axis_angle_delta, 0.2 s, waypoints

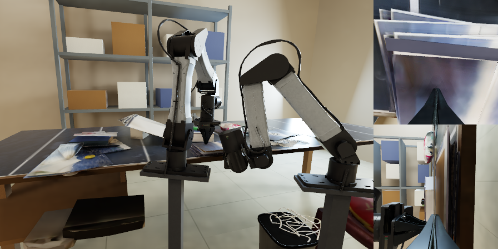R 193 62 33, 99 11 -7, -7 -5 -100, 1. L 266 165 40, -2 2 -100, 57 -82 -3, 0. Camera -602 85 275, 97 18 -19, 19 -98 1

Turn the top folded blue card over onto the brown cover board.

right position: -0.4 0.1 -0.1; rotation: -0.10 0.02 1.00 0.5; gripper: 1.2
left position: 0.6 -0.5 -1.0; rotation: -0.92 -0.29 0.26 1.3
